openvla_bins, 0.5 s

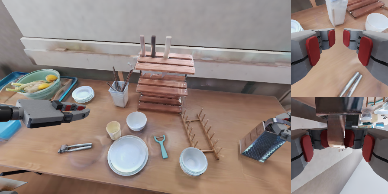R 517 98 571, -73 -29 62, -66 52 -54, 0. L -306 69 716, 49 4 87, 76 47 -46, 24. Base. Camera 714, 0 -71 -71

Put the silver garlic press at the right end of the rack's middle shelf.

128 131 131 128 128 128 0 128 128 128 128 128 128 56 128 128 128
